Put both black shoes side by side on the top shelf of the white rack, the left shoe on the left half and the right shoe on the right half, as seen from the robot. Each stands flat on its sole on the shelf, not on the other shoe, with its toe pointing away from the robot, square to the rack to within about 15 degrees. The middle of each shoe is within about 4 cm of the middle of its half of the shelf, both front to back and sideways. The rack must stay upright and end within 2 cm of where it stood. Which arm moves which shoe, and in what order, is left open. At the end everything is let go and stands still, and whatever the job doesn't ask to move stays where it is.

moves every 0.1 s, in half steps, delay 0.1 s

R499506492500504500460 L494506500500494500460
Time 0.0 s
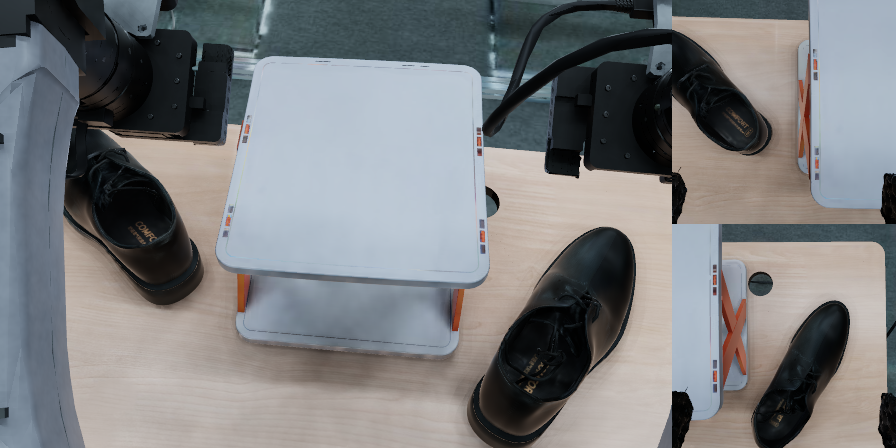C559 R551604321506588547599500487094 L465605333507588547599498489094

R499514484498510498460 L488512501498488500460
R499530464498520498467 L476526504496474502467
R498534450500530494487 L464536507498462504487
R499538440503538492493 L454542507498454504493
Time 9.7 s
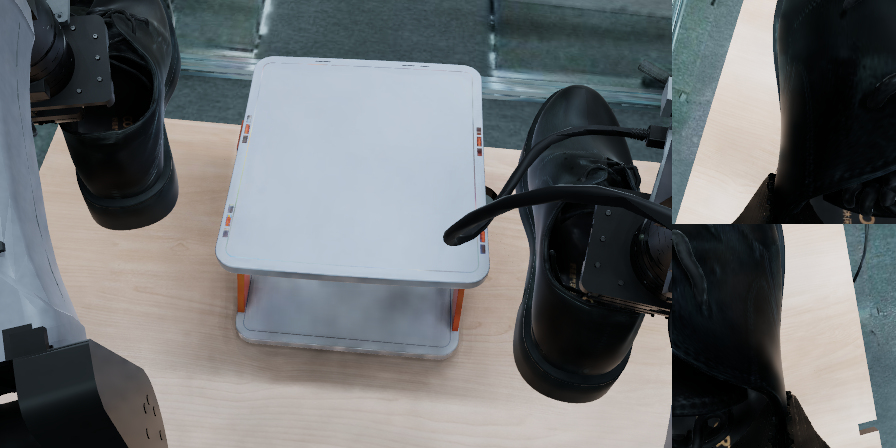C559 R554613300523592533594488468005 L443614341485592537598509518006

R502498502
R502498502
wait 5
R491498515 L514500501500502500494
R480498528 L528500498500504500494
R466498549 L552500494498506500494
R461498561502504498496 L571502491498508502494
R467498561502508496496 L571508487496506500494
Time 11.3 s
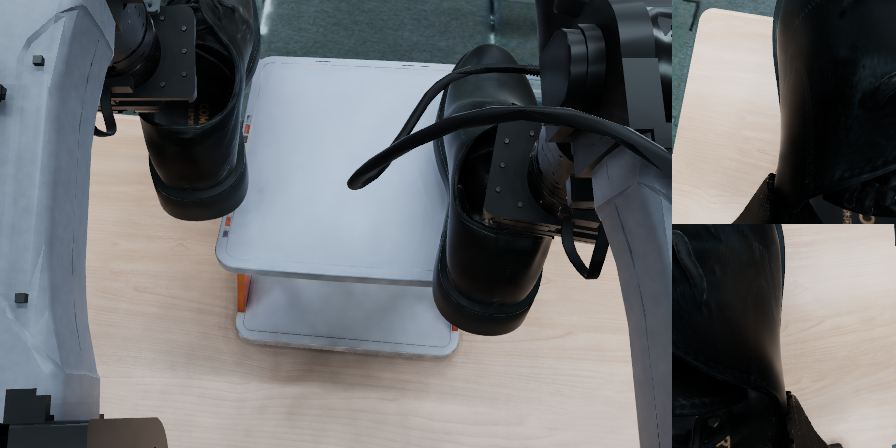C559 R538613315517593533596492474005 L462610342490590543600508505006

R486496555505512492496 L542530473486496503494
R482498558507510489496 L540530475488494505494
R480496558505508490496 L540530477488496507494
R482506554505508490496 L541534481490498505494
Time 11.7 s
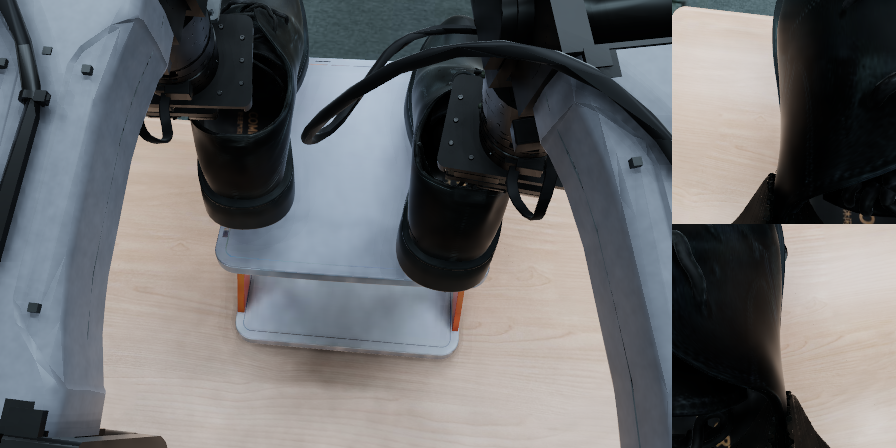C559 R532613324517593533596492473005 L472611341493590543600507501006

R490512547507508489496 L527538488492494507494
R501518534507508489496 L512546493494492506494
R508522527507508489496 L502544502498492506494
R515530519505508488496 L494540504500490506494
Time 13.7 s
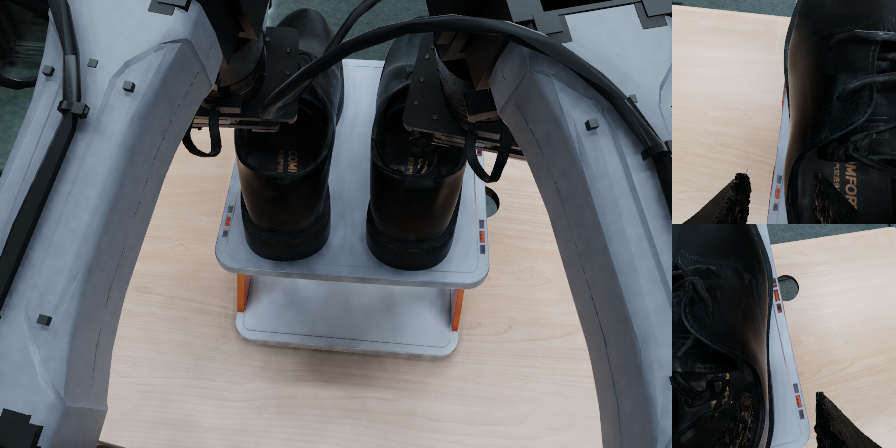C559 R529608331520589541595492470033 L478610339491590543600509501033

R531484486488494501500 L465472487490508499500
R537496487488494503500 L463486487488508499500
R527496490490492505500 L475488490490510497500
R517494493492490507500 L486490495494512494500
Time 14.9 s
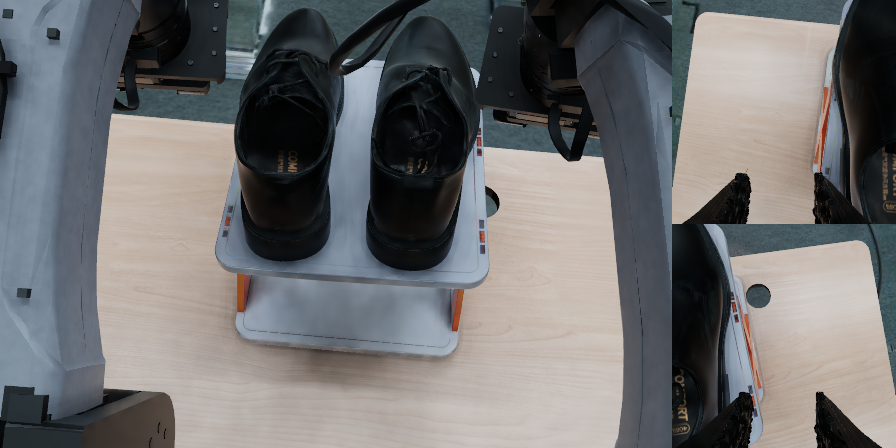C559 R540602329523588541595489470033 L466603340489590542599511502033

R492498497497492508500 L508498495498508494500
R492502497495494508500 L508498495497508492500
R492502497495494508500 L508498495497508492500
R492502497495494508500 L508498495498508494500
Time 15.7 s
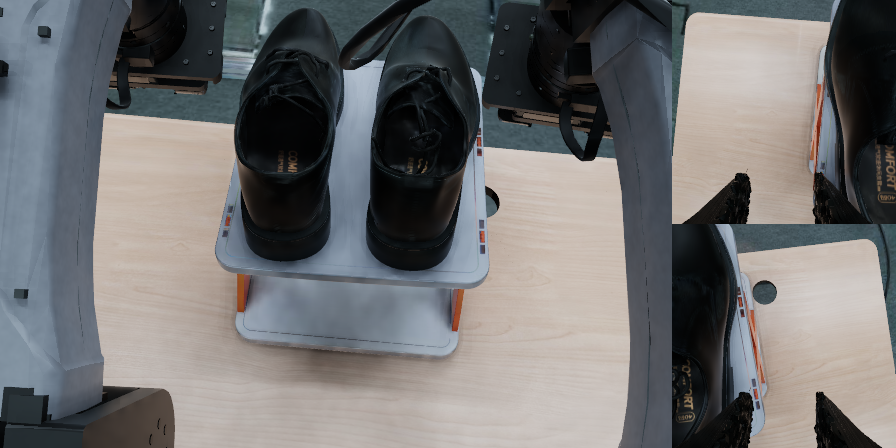C559 R539600328519589541596492473033 L467602339493591541600508498033

R500504504
hold
hold
hold
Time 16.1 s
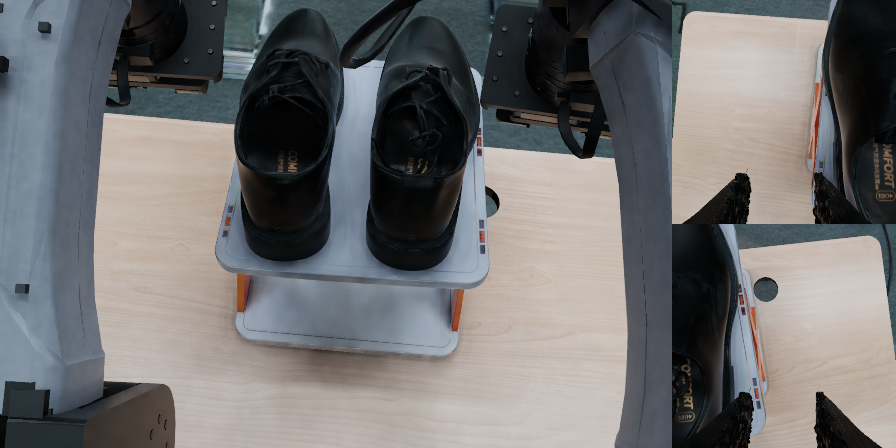C559 R539601329518590540596492474033 L467602339494591541600508498033

hold
hold
hold
hold
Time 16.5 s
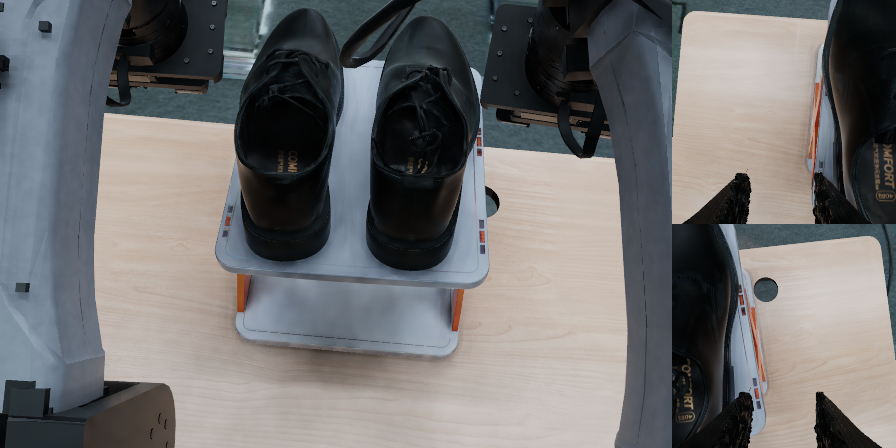C559 R539601329518590540596492474033 L467602339494591541600508498033

hold
hold
hold
hold
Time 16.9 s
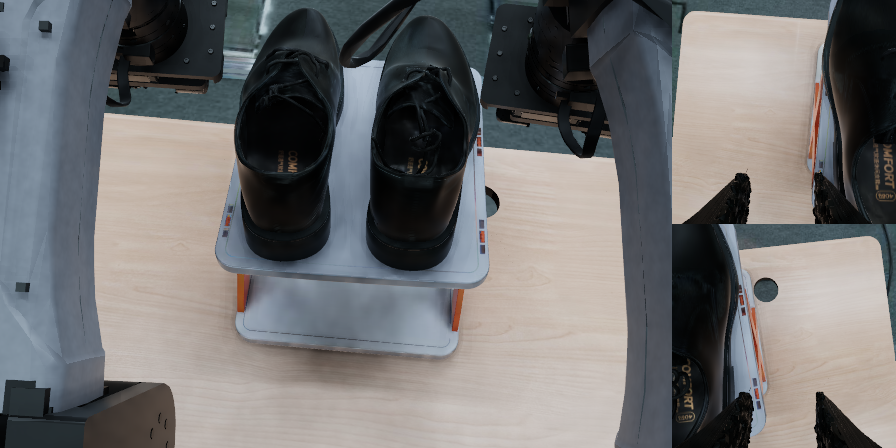C559 R539601329518590540596492474033 L467602339494591541600508498033

hold
hold
hold
hold
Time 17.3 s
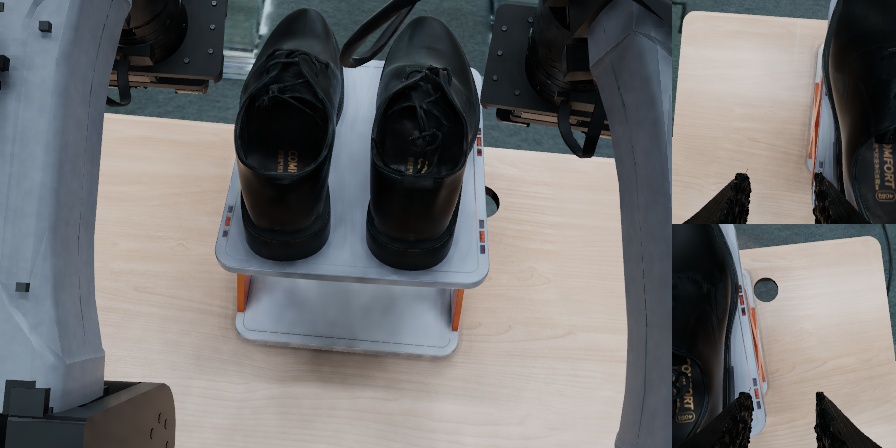C559 R539601329518590540596492474033 L467602339494591541600508498033

done
